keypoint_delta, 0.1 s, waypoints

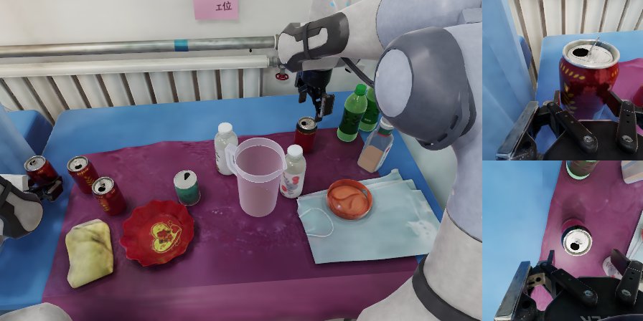R 186 657 724, 0 100 0, 40 0 -92, 88. L -590 780 583, 3 42 91, 100 0 -3, 72. Camera 818, -2 77 64, 100 2 0

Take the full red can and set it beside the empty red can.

R501529501498501503502500495 L502499496515502499485502501
